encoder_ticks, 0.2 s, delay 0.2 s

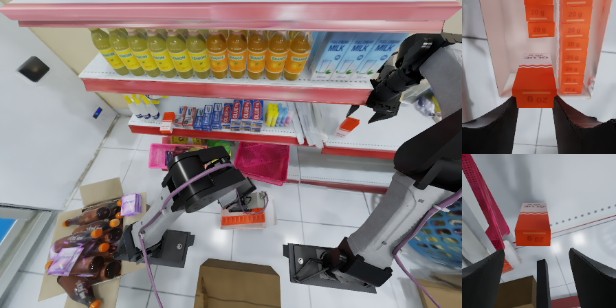R joints -16 133 129 -68 1 3, 472 -406 534, 30 -11 -95, -33 -94 0, 71. L joints -53 139 46 19 9 29, 176 19 217, 5 -31 -95, -99 -11 -1, 36. Camera 58 4 976, 45 8 -89, 10 -99 -4
1865,3561,3518,1275,2060,2082,71,1441,3633,2576,2268,2145,2381,36

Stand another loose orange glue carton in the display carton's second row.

1865,3561,3519,1275,2060,2084,72,1433,3765,2613,2374,2149,2372,29
